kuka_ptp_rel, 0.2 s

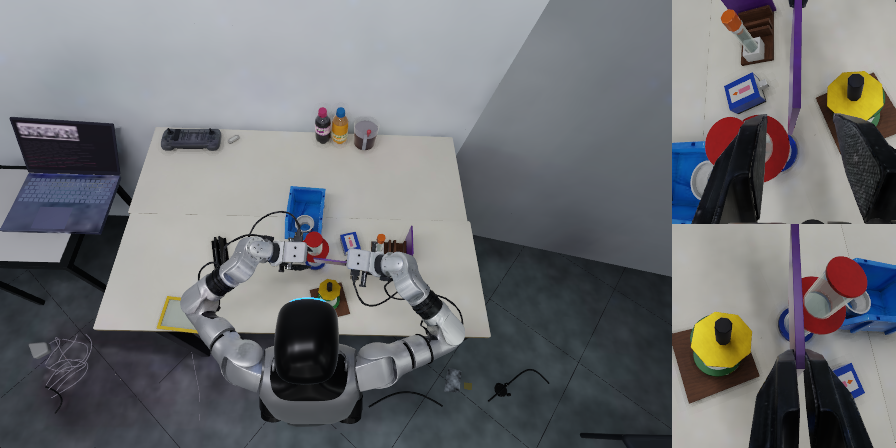R joints -47 -74 14 -29 39 44 58, 278 -92 210, 30 69 -66, 95 -11 30, 5. L joints -71 56 -31 -22 -34 49 -61, 283 17 224, 15 -74 -65, -95 6 -29, 38. Camera -102 -35 1129, 48 -2 -88, 0 -100 2

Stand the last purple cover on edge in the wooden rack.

R: PTP_REL {A1 9.20, A2 -1.31, A3 -7.34, A4 0.08, A5 2.42, A6 -1.70, A7 -3.69}
R: GRIP(0.0)
L: PTP_REL {A1 12.76, A2 1.43, A3 6.52, A4 -6.90, A5 -4.52, A6 0.50, A7 7.52}
L: GRIP(78.5)
